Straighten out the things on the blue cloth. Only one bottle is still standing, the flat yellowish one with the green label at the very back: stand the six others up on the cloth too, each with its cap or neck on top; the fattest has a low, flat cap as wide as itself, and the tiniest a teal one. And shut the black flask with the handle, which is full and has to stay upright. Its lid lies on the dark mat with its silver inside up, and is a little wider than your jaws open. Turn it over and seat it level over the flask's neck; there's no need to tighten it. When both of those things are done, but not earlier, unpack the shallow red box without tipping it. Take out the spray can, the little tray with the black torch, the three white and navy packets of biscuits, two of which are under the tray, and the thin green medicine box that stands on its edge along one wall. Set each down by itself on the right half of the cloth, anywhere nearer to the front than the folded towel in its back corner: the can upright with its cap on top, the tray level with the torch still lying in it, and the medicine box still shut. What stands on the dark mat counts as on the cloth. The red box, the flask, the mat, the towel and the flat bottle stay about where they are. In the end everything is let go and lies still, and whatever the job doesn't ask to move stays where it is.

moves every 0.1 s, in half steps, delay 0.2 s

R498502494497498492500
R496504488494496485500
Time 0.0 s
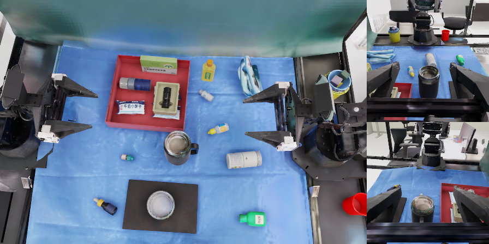C570 R537661312400504500500495600070 L452661316600506494494501400069

R493524468489492468500
R490536450483486458500
R494554436482484446500
R499558433481484442500
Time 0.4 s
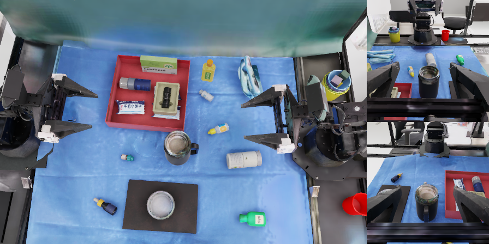C570 R536666310402520498498501600070 L452661316600506494494501400069

R506560432484486439500
R509556433486486438500
R512552433490488437500
R513550435493490438500
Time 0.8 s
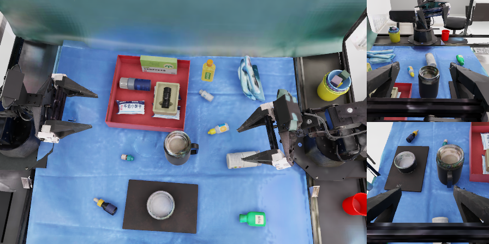C570 R537680299417554487493514599070 L452661316600506494494501400069

R513546435496490438500
R514544436497490437500
R514540439500492437500
R514540439502494436500
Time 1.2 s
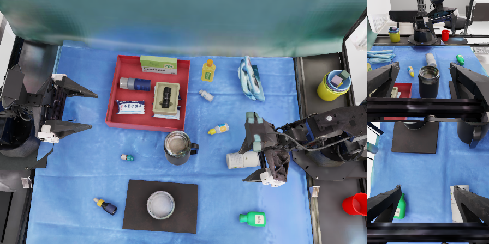C570 R540693289447583481496520598070 L452661316600506494494501400069

R513538438503494438500
R513536438504494436500
R514536439507494437500
R515536441507494437500
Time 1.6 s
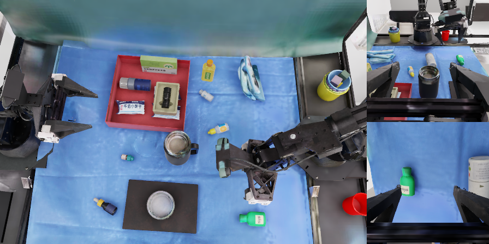C570 R543703280487597482503519598070 L452661316600506494494501400069

R515536441508492438500
R516536442510492437500
R516536448511492442500
R515536451510494447500
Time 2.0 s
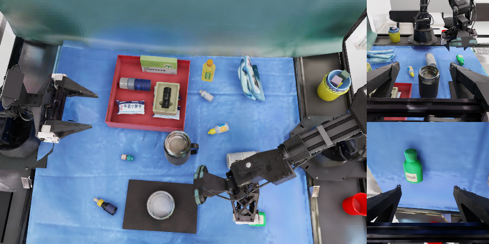C570 R546713271529595488507510599070 L452661316600506494494501400069

R517532462510494460500
R517530470507494470500
R510518477502496486500
R506510485
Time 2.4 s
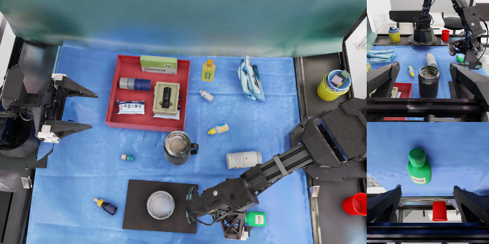C570 R550723264558581497507499600070 L452661316600506494494501400069

R502496489
R498488491
R500484493
R502482493
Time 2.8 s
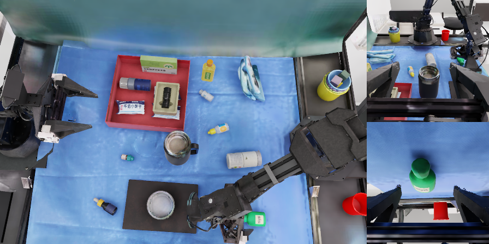C570 R551728263562578498506497600070 L452661316600506494494501400069

R500482493
R501482492
R501482494
R499484496
R496488498
R499494498
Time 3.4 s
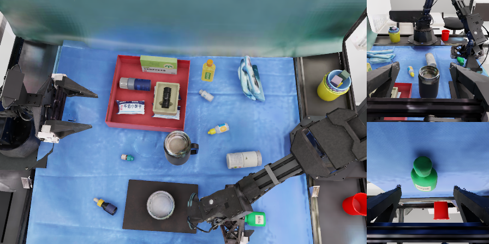C570 R551727262562579498506498600070 L452661316600506494494501400069

hold
hold
hold
hold
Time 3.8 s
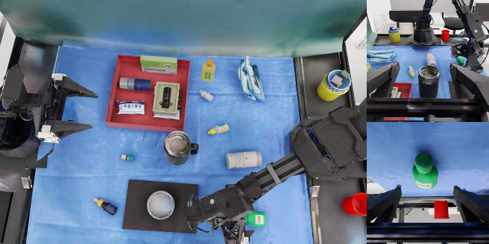C570 R551726262561579498506499600070 L452661316600506494494501400069

hold
R499506498
R499512498499498498500
R499516496
R502520496502496499500
R502526496
R503526498
R504524499
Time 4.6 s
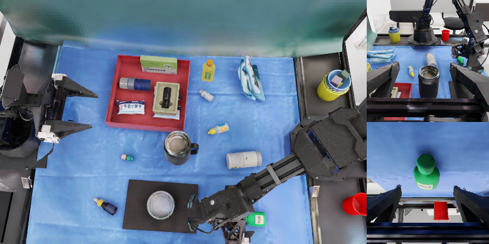C570 R551727261561579498504499600070 L452661316600506494494501400069

R508526501
R510524503
R515526504
R518528504
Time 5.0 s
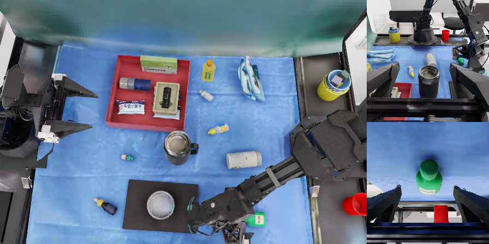C570 R551728260560580498503500600070 L452661316600506494494501400069

R519526505
R518526507
R518528507502500493500
R519528505502500493500
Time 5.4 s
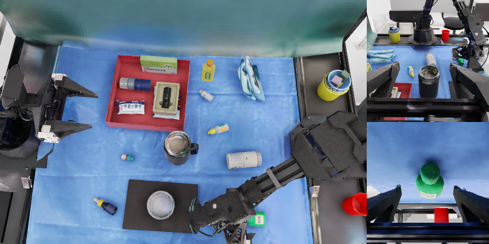C570 R552730260559580498503500600070 L452661316600506494494501400069

R516522505
R514518505
R510516507
R510516507
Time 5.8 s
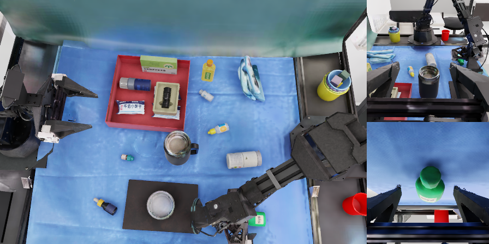C570 R554732260560580498503500600070 L452661316600506494494501400069

R510516507
R510514507
R508512507
R505506504
R502502503
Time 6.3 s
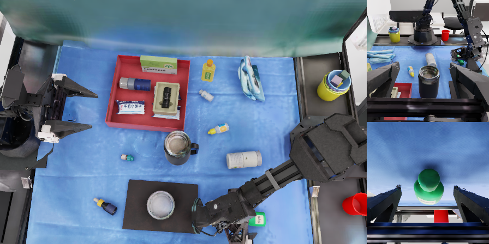C570 R555733261561579499503499600070 L452661316600506494494501400069

hold
hold
hold
R500502500500500500460
R500500500500500500460
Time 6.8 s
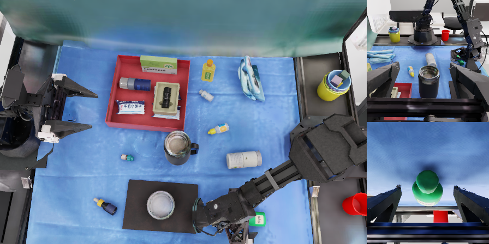C570 R555734261562579499503499600070 L452661316600506494494501400069

R500500500500500500460
R500500500500500500463
R500500500500500500463
R500500500500500500463
